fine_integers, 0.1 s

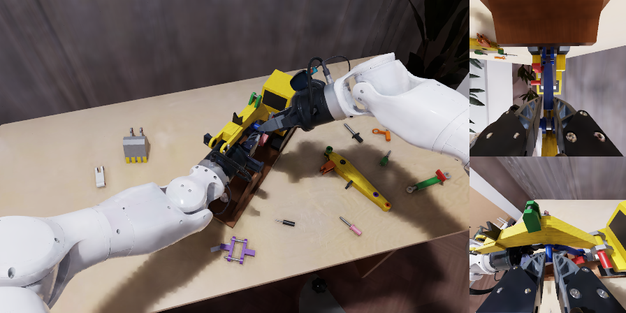R 535 -113 180, 25 77 -58, 58 -60 -54, 11. L 564 -92 152, 70 -70 -16, 71 71 -1, 16. Camera 84 62 819, 52 -12 -84, -23 -97 0
53498,-11298,17995,-21923,-5853,-6341,1138,56428,-9225,15196,6732,16344,-5818,1574

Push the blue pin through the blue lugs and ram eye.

53502,-11300,18002,-21943,-5888,-6333,0,56417,-9247,15200,6737,16334,-5811,0
